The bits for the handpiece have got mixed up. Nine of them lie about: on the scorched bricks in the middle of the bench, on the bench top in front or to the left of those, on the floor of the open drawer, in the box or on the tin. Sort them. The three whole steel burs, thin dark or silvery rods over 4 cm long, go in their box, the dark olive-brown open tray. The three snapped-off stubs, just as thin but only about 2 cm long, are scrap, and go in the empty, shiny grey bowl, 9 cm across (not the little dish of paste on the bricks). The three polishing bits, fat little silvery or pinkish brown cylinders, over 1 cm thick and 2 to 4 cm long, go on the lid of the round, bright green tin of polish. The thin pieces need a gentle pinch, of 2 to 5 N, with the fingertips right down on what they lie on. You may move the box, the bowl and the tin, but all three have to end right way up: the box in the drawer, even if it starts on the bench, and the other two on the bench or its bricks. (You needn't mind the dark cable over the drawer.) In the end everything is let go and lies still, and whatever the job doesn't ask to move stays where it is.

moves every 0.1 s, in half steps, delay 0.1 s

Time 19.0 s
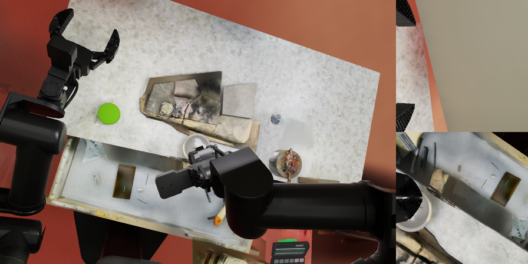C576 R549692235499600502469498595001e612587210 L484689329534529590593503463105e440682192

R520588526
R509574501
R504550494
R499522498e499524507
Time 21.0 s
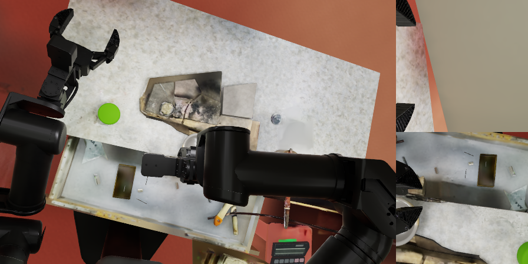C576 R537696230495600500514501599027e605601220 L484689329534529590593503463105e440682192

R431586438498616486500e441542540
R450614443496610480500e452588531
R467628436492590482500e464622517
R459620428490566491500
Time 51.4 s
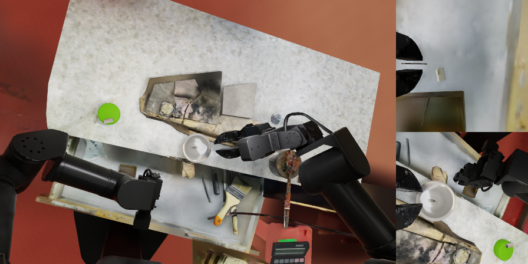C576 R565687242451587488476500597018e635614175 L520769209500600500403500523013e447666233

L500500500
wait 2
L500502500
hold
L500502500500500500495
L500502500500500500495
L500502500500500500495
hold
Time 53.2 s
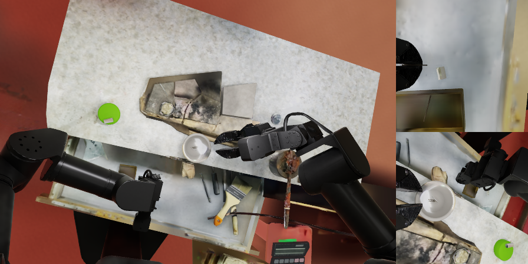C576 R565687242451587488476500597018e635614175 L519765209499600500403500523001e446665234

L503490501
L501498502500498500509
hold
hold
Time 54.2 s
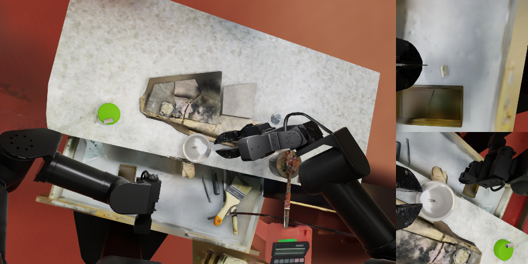C576 R565687242451587488476500597018e635614175 L517759209500600501401500512001e440665232

L426480462497424499500
L425496460497420499500
L440528464496440500500
L457550470496458500500
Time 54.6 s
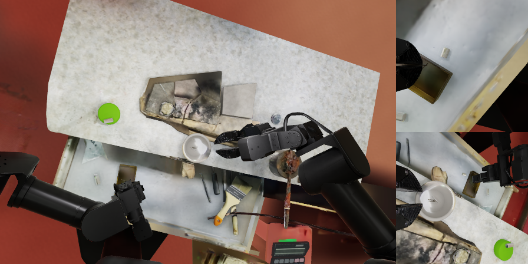C576 R565687242451587488476500597018e635614175 L504756205500600501408501461001e427670221

L478548488498476501500
L485536491499490503500
L497518499
L501506497
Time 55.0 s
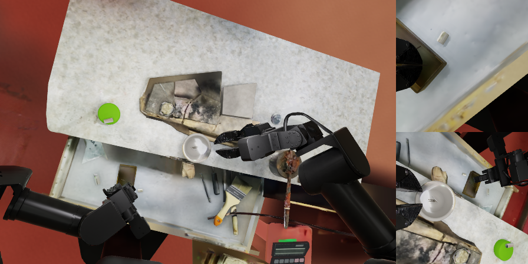C576 R565687242451587488476500597018e635614175 L499764202499600500415499448001e425672214

hold
hold
L502502499501500497514
L502502499501500497509
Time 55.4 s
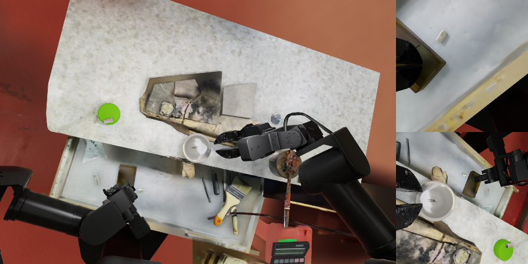C576 R565687242451587488476500597018e635614175 L499764202500600500415500447002e425672214

L498486501500500500506
L498468501
L479456513500508500500
L457450522500516500500
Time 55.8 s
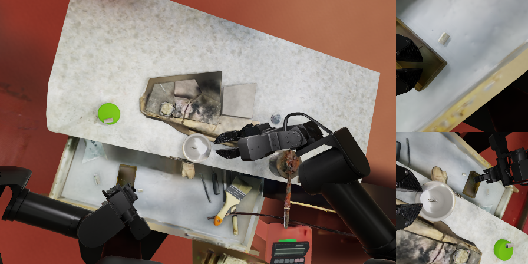C576 R565687242451587488476500597018e635614175 L498761202500600500415500448010e422671215

L424470540502524499525
L405492548501532497525
L407514547501528502519
L428524541503522501507
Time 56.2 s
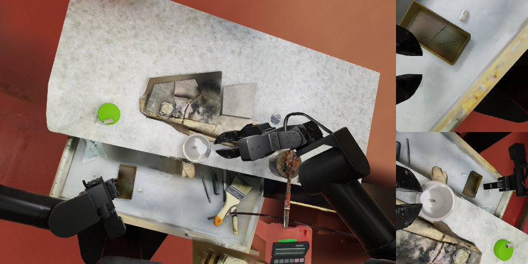C576 R565687242451587488476500597018e635614175 L483757209500600499407500464030e409659220

L456526525502514499500
L469522515501508502500
L490510506
L494504502
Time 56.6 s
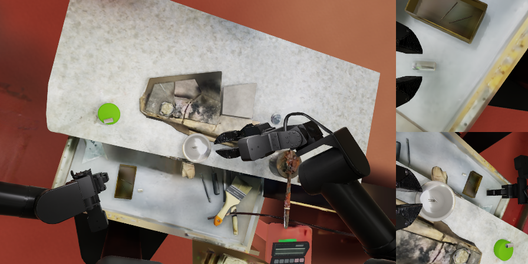C576 R565687242451587488476500597018e635614175 L475761213500600500404500473034e403653222

hold
hold
hold
L502514495499504498494
L506528489499508498494
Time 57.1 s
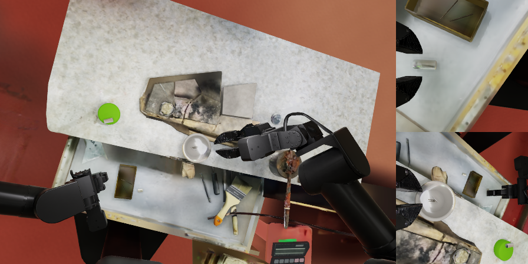C576 R565687242451587488476500597018e635614175 L475761213500600500403500474034e403653222

L505532487500508500500
L504530488
L501520493498502501488
L500512496498502501494
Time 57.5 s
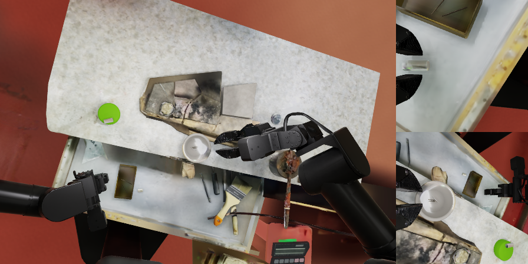C576 R565687242451587488476500597018e635614175 L475767212500600500403500478028e405656222

L503506497500502500488
L504502498500500500488
L501500497500500500489
L499500498500500500491
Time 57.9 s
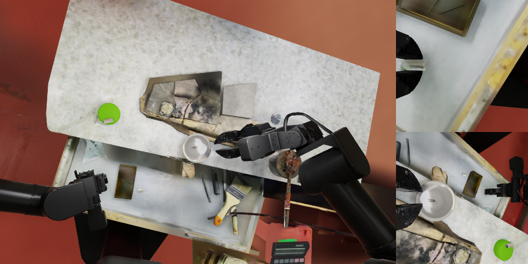C576 R565687242451587488476500597018e635614175 L476768212500600500402500478015e406656222

L501500497500500500492
L501500497500500500495
L500484500500500500495
L500468500500500500504
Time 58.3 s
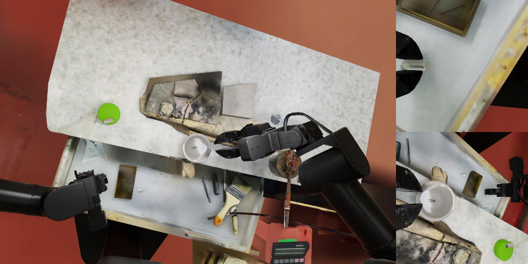C576 R565687242451587488476500597018e635614175 L476768211500600500402500478015e406656222

L507432517
L512404530499498498500
L520386548
L521380556503496497500
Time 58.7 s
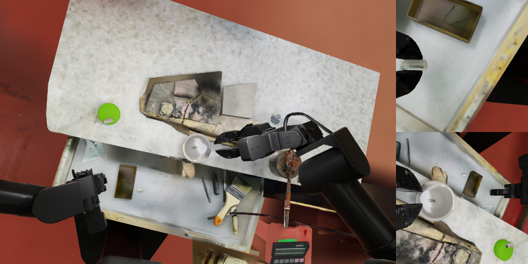C576 R565687242451587488476500597018e635614175 L476754214499600499403499478015e402650223

L523378562503496497500
L525378559
L523376562504498498500
L523376562506496498500e492466516
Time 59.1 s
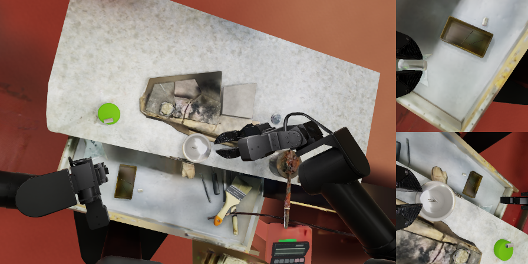C576 R565687242451587488476500597018e635614175 L479730224499600498403499475015e398641227

L526380567505496496500e497466519
L527382571
L531396591506496498500
L536412607506494498500
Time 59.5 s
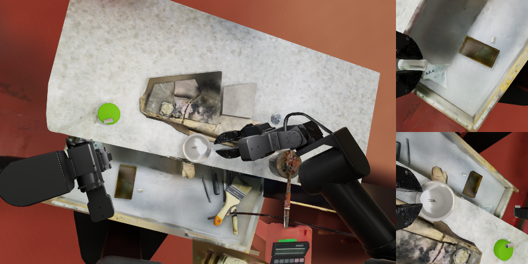C576 R565687242451587488476500597018e635614175 L483707235499600498404499473015e399634232

L539444620504492498500
L539468627504492498500
L533490610504492498500
L527500591502494499500
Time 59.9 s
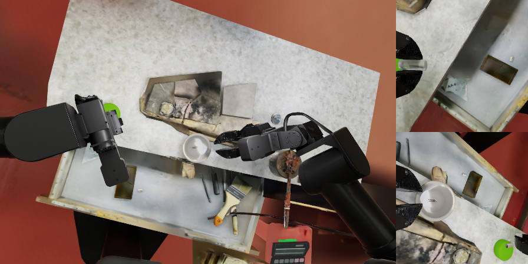C576 R565687242451587488476500597018e635614175 L490698257500600499405500469015e405631240

L517508558e525488524
L512506538e516484517
L503504518
L503500507
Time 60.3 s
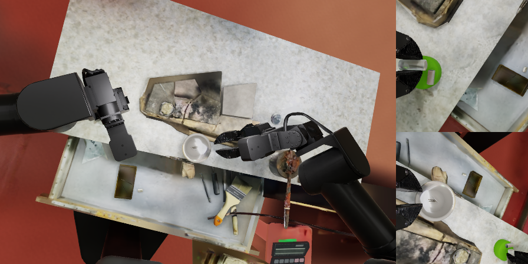C576 R565687242451587488476500597018e635614175 L493700268500600499406500467015e410629244

hold
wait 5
L503514501
L504530500502498499500
L502532499
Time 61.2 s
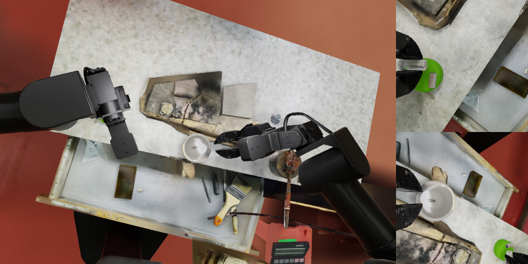C576 R565687242451587488476500597018e635614175 L494701269501600500406501467015e411629245

L498524496
L497512499498500501514
L499506498498500501507
L500486500
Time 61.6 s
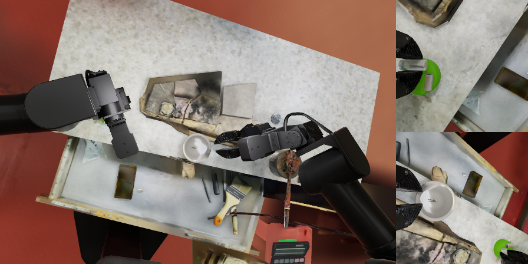C576 R565687242451587488476500597018e635614175 L494705269501600500406501466019e411630245

L502470499e499478507
L517448510502504499500e512468519
L532436519503508501500
L567450537503518501512
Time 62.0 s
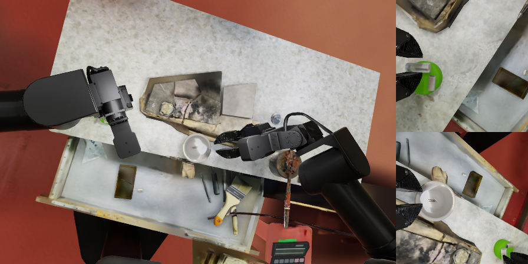C576 R565687242451587488476500597018e635614175 L496698269500600499405500468022e414627247

L598468554502524499512
L609482559502526499510
L608486561502524499500
L589504552500520500500e602478527
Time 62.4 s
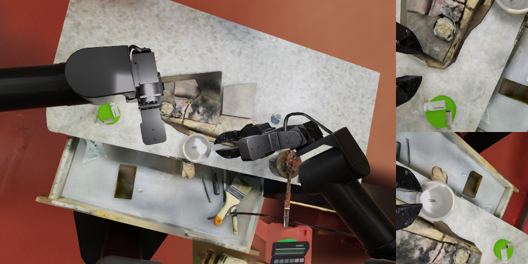C576 R565687242451587488476500597018e635614175 L515692278501600500401500485033e431625255

L570520543500516500500e588482518
L538524530502508504500
L522520517501504502500
L508512508
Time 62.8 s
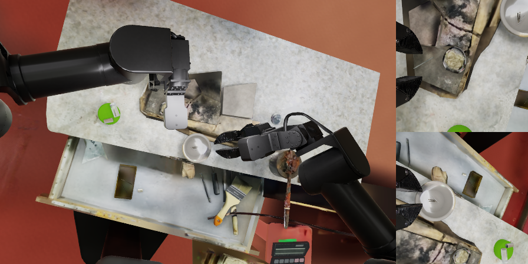C576 R565687242451587488476500597018e635614175 L528695285500600500400500495034e447622259

L499506503
L498504501
L500502500
L498508496500500500495
L500514494500500500495
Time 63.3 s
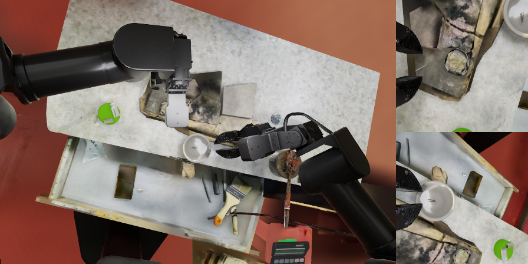C576 R565687242451587488476500597018e635614175 L529696286501600500400501496033e448623259

L499516492500498500495
L499516492
L499514492
L498516494
